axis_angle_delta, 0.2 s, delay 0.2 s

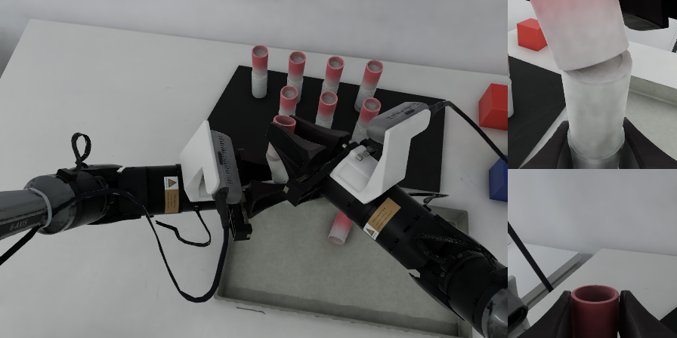R 390 2 212, 60 80 -5, 70 -55 -44, 24. L 372 -2 127, 33 -92 -21, -92 -36 16, 23. Camera 91 -12 681, 47 8 -88, 17 -99 0

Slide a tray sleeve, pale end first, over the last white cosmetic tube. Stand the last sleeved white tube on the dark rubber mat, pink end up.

right position: -1.5 1.7 -0.2; rotation: -0.62 -0.78 0.11 4.0; gripper: 1.3
left position: 0.0 -0.1 0.2; rotation: -0.63 -0.72 -0.29 0.3; gripper: 1.1
